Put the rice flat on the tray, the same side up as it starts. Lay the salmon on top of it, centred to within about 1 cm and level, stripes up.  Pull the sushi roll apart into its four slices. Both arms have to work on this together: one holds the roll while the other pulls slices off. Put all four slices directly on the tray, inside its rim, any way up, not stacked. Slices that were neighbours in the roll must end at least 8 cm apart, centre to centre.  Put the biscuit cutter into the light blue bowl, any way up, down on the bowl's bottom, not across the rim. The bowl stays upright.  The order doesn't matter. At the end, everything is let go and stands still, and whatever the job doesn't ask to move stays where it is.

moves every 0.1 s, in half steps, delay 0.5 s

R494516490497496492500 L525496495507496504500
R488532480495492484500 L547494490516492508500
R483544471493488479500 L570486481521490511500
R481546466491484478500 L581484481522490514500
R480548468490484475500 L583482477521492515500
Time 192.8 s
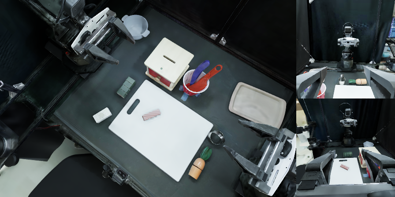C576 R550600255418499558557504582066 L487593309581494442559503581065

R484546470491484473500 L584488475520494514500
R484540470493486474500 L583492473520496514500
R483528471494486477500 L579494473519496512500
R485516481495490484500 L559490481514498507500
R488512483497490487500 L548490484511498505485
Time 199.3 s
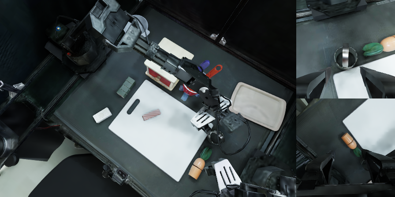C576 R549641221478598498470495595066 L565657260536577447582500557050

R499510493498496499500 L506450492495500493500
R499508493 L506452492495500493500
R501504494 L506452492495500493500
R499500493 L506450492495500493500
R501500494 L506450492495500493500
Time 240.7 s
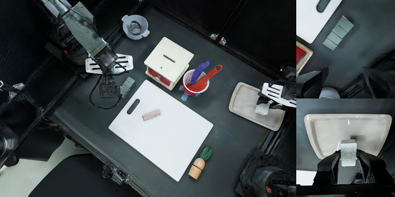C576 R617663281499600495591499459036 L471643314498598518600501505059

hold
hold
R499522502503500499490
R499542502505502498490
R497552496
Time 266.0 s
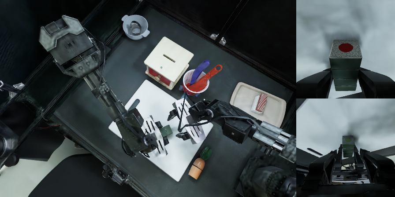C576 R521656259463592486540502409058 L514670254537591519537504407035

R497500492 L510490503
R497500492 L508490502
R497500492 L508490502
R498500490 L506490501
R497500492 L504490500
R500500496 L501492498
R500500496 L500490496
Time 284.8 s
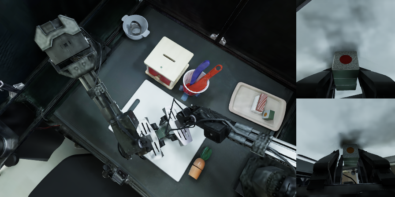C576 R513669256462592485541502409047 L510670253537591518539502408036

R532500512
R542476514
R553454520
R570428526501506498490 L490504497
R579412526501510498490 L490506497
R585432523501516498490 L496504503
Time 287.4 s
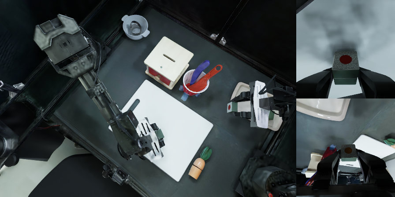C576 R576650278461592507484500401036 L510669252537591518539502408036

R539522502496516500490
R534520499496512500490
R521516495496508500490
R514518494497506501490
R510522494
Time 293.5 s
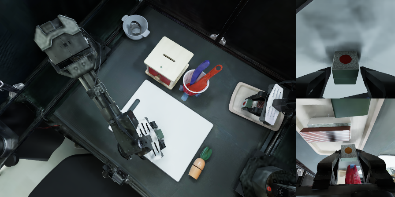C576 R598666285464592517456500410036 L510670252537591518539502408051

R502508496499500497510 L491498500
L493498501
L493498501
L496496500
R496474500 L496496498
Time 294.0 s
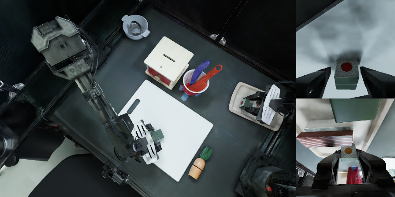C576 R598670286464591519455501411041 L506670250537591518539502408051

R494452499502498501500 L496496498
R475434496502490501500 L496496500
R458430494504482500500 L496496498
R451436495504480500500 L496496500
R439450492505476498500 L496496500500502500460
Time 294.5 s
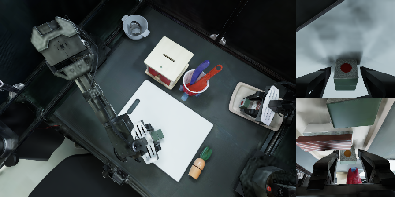C576 R598671285465592518455500411047 L506671250537591518539502408051

R432462488503474499500 L496496500500502500460
R424468486504472500500 L496496498500502500461
R422474485504472500512 L496496498500502500464
R420478484504472500512 L496496500500502500464
R418480485504472500508 L496496500500502500464
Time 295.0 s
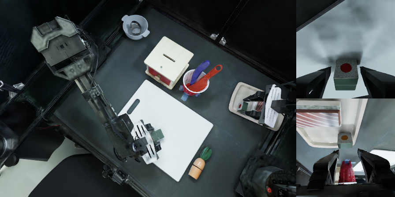C576 R592660281463592514462499407047 L506671250537591518539502408045

R418482485504472500500 L496496500
R418484485504472500500 L496496498
R418486485504472502500 L496496498
R417490483502474501500 L496496498
R415492482502476501500 L496496498
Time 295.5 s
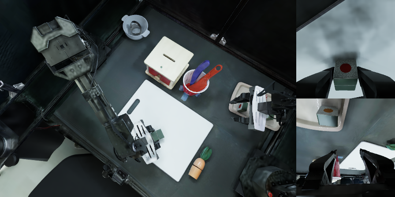C576 R576656275461592506482499402058 L506671250537591518539502408036

R415490482504476502500 L496496500
R414490484504476502500 L496496498
R414490484504476502500 L495496497
R414490484504478502500 L495494497
R415490482504480502500 L496498500
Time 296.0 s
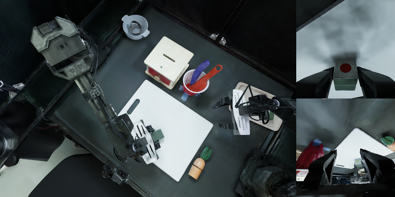C576 R561655270460592499500499400059 L506671250537591518539502408036

R412488483504480502500 L496496498
R412488483504480502500 L496496498
R412486480504482502500 L496496498
R412486478502482501500 L496496498
R412486478504482502500 L496498498
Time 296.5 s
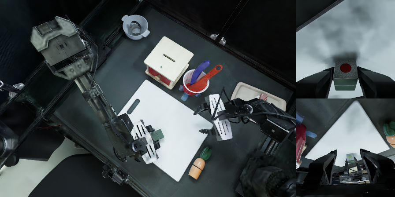C576 R542654263461592492519499402059 L506671251537591518539502408036

R420488482504484502500 L496498498
R428490484503488504500 L497496496
R439492487503490504500 L498496499
R448492492503492504500 L498496499
R456490494503494504500 L498496499
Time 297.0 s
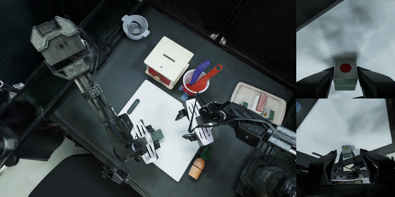C576 R526654258463592487531499405059 L506671251537591518539502408036

R469488500
R478496500
R481500502 L501496498
R481502502 L501496498
R480504499
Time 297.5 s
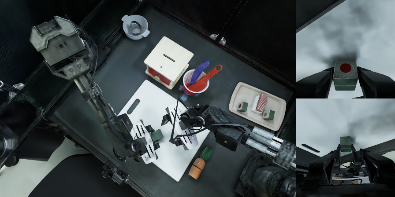C576 R514654254464592484539499408059 L505671251537591518539502408036

R482504500
R480502499503496504500
R484498501
R487492500
R486488502
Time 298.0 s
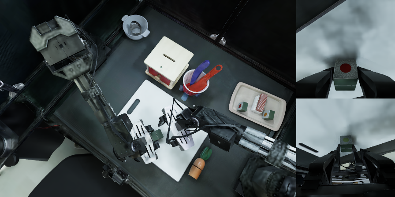C576 R512656253465592484539500408059 L505671251537591518539502408036

R486488502
R487486500
R487486500
R487486500
R487486503
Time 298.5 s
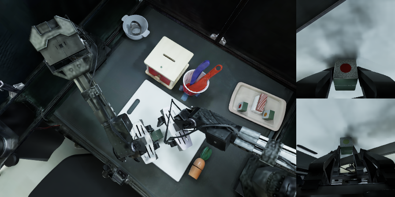C576 R511659253465592484540499408059 L505670251537591518539502408036

R487486503
R488488501
R490488502
R490488502
R490488502
R490488502
R490488502
R490488502
R490488502
R490490502
R493490501
R496494500
R497496501
R497496501
R499496502
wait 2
R499496502
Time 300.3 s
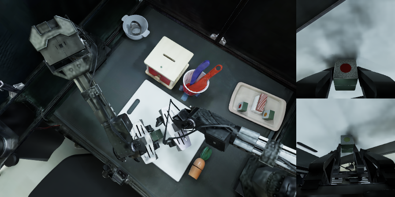C576 R509658253464592484541501409059 L505670251537591518539502408036

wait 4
R499512502
R497528501
R499548502
R504564497
R507564495
R510556494497502496500
R510538494
R511524492
R511518492496502496460
R513516491496500496460
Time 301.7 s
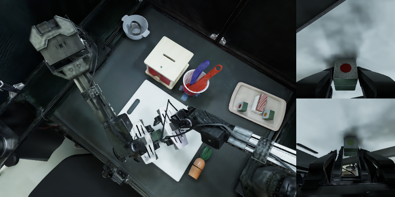C576 R507663254462591486541503409059 L505670251537591518539502408036

R512516495497500496460
R511514501499502497465 L505498498
R513514502499502497465 L505498498
R513516502497502496465 L505498498
R525512508
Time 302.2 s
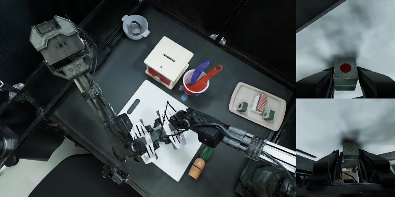C576 R507667254461591486540503409047 L505670251537591518539502408036

R538512514
R550492521
R557470524
R575446529500504496490 L491502495
R591428533502506496490 L480510495
R597448522502506496490 L489508499
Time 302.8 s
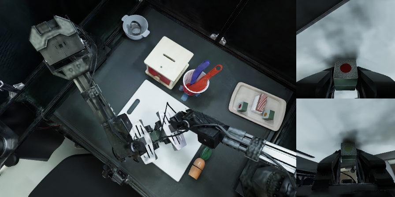C576 R507667253461591484541502409037 L505670251537591518539503408036

R596476515500506496490 L498508508
R595494512498506495490 L499508511
R567502505497504496490 L501508512
R566504507497506496490 L501508512
R576506505496508496490 L499508511
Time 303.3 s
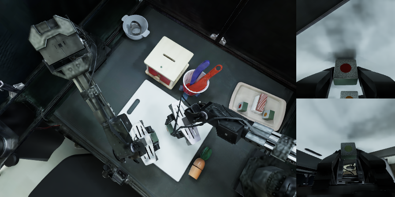C576 R520657258462591486539502408037 L505669249538591516538501407036

R589504509496510496490 L501508512
R565504508497508496490 L502508510
R565506504497510496490 L500508509
R572506503496510498490 L500508509
R589504509495514497490 L498508508
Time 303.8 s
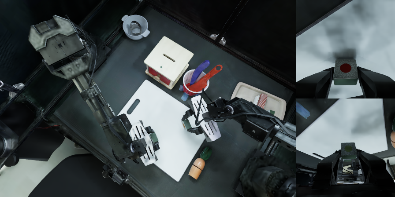C576 R535654261463592488537502407037 L505669249538591516538501407036

R567508505495512497490 L500508509
R563506503495512497490 L498508508
R571506502495512497490 L499506506
R588506508495518497490 L499506506
R563508503495514497490 L499506506
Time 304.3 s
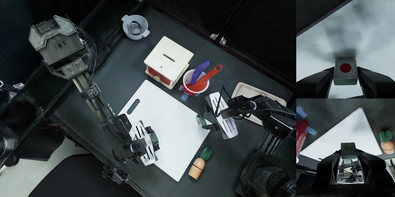C576 R549653265462592490531502405037 L505669249538591516538501407036

R563508500495514497490 L499506506
R570508499495514497490 L500504504
R588508504495520497490 L500506504
R563508500495516497490 L500506504
R561508499494516499490 L500506504
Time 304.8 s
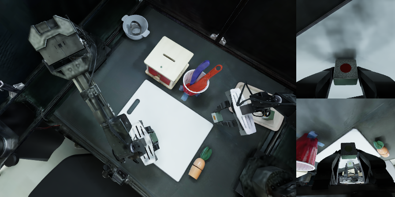C576 R562652268462592493522502402037 L505669249538591517538501408036

R566508498494516499490 L500506504
R586508503494524499490 L500504504
R561508499494518499490 L500504504
R559510498494516499490
R565510499493518501490
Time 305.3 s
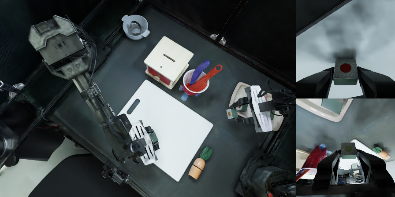C576 R576651271462592498510502401037 L505669249538591517538501408036

R585508505495524502490
R560510501495518502490
R558510505496518500490
R563512507495518502490
R583512513495524502490
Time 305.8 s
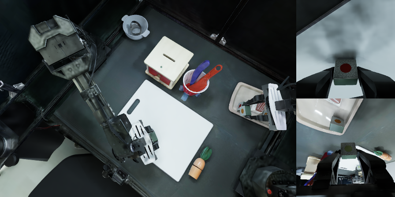C576 R589651274462592502497501400037 L505670250538591517538502408036

R559512507495518502490
R556512508496516503490
R563516509496516503490
R583516513496522503490
R559514507496516503490
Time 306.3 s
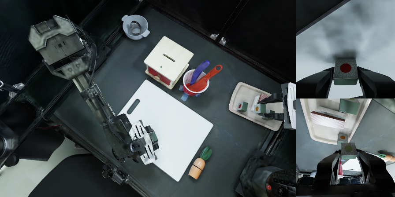C576 R604651277462592507483501401037 L505670250538591517538502408036

R551516506496514503490
R547518508496512503490
R553520506496512503490
R546516506498512504490
R537514503498510504490
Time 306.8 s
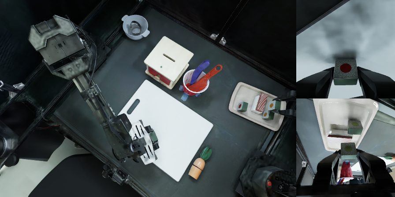C576 R618652280463592512470501405037 L505670250538591517538502408036

R524512501497508501490
R518518500
R513522500
R514522498
R514522498498504504490
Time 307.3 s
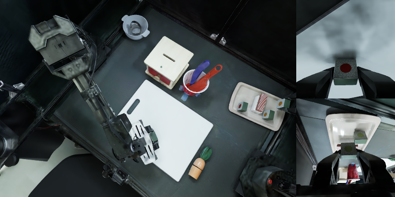C576 R628654282463592515463500407037 L505670250538591517538502408036

R515522496498504504490
R515522496496506503490
R510518498
R506512496
R503510495
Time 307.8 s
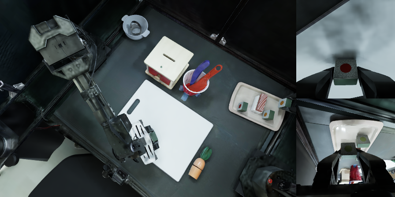C576 R631656283464592515461500408037 L505670250538591518538502408036

R504508496
R504508496
R504508497
R503508495
R503508495
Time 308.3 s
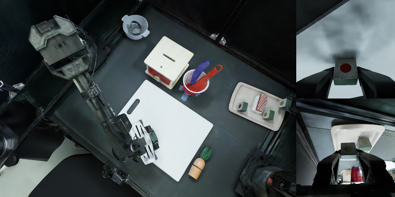C576 R632658283464592516460500408037 L505670250538591518538502408036

R503508495
R503508495
R503508495
R503510495
R503508495
R503508495
R500506496
R502506496
R502506496
R502506496
R502506496
R502506496
R502506496
R502504496
R502504496
R502504496
R502504496
R502504496
R502506496
R499528497500500500490 L501498498500500500517
R496552498 L503498499500498500517
R494564495 L501498498500500500514
R491564491497502501490
R489542490 L501476498
R489524490 L500456500
R490514488496500503515 L486430502
R488512487496498504515 L474410503
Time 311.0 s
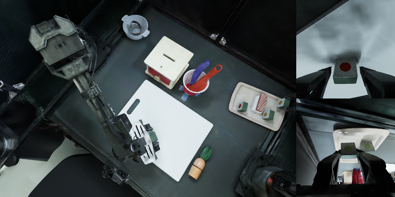C576 R633663284465592517459502409037 L505670250537591518538502408050

R490512488496498503513 L469414500
R488486487 L447422507
R488458487 L428424513
R476436486496496503500 L435434510
R468426488500494500500 L448450505
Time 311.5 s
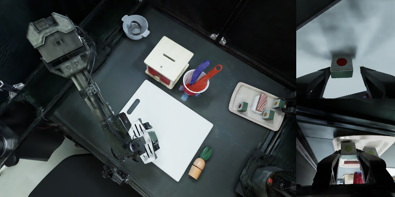C576 R634668285466592518458503409042 L504665252536591520540504408051

R461428489500492500500 L461466507
R445450485498486499500 L476476503
R429470482498482499500 L484484501
R417484478498480499500 L488490496
R440496477496488500500 L490490497
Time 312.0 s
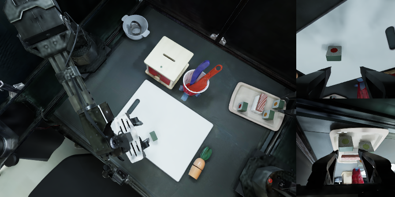C576 R631661283464592517459500409050 L494651254537591519539503408051

R439502474496486500500 L490490497
R431506472496484500500 L490488497
R415506468496478500500 L490488497
R438506476496484500500 L491490495
R440508477496484500509 L491490495
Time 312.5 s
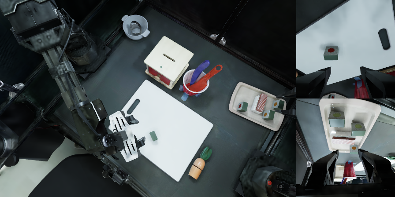C576 R618651281463592514469502405050 L492649255537591519539503408051

R433510473496482498509 L491490495
R417508469496476498506 L491490495
R439508474496482500500 L491490495
R444508474496484500500 L493492496
R437510473496482500500 L494496499
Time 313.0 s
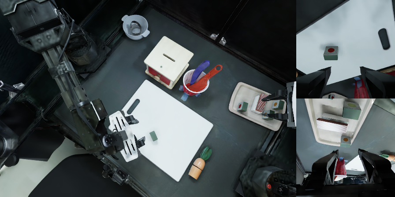C576 R605651277462592509481502402051 L492649256537591519539503408051

R420508468496476498500
R441508475496482498500
R444508474496484498500
R437510473494484499500
R421510469496478500500
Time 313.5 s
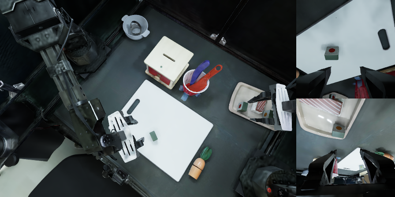C576 R591651274462592504494502400058 L491648255537591518539502408051

R442508477496484498500
R444506483498486499500
R437506484498486499500
R420506480498480499500
R442508482496486498500
